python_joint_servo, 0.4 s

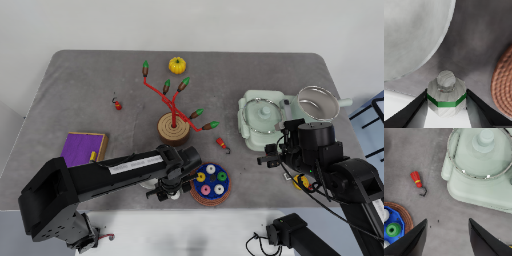R joints 14 49 60 -63 1 3, 222 -257 224, 56 11 -82, 19 -98 0, 42. L joints -59 102 65 -55 10 -80, 128 34 40, -16 -6 -99, 36 -93 0, 34. Camera 0 6 770, 46 -4 -89, -1 -100 4
right.servo_j([0.251, 0.856, 1.050, -1.107, 0.010, 0.060])
right.gripper.move(0.042)
left.servo_j([-1.030, 1.776, 1.133, -0.957, 0.172, -1.392])
left.gripper.move(0.034)

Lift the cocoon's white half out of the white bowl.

left.servo_j([-1.029, 1.801, 1.105, -0.910, 0.178, -1.391])
left.gripper.move(0.022)
